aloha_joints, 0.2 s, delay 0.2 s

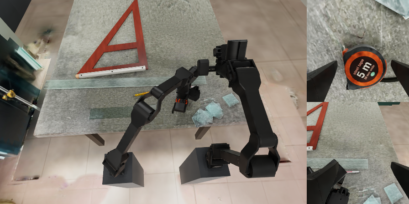R joints -1 70 74 -43 1 -1, 356 -240 296, 78 -4 -62, -3 -100 2, 86. L joints -46 138 117 -66 6 64, 319 -127 28, -4 -11 -99, -94 34 0, 86. Camera -116 44 848, 48 -1 -88, -6 -100 -2
[-0.796, 2.403, 2.046, -1.159, 0.113, 1.110, 1.00, -0.017, 1.218, 1.298, -0.749, 0.021, -0.013, 1.00]

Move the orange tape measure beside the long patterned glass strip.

[-0.795, 2.404, 2.047, -1.158, 0.113, 1.110, 0.51, -0.017, 1.218, 1.298, -0.749, 0.021, -0.013, 1.00]
